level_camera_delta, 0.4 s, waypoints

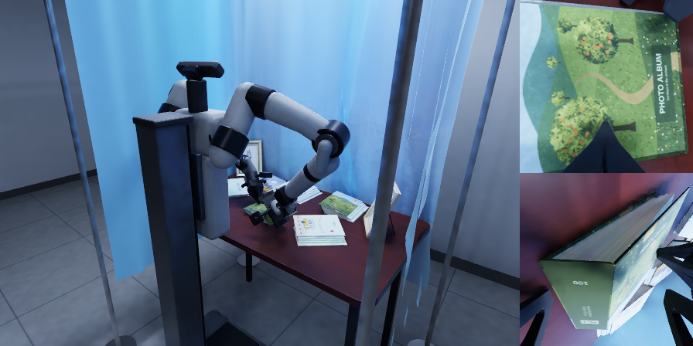R 47 582 1132, -15 64 76, -52 -70 48, 89. L -4 589 1247, 27 77 -58, -74 -22 -63, 0. Camera 626, 0 34 94, 100 0 0

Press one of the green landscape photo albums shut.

R502499493501499501501 L502507499500501498500
